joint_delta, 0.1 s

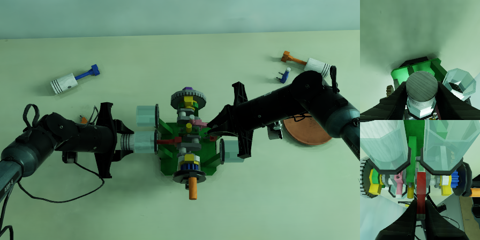R joints 15 103 -71 53 62 80, 323 -62 188, 2 73 -69, -100 2 0, 10. L joints -10 95 -51 -46 38 -62, 322 141 123, 26 -50 -82, 95 -1 31, 40. Camera 18 12 855, 44 0 -90, -2 -100 -1

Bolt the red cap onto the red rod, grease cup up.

R500500500500500500490 L494510487504507495460
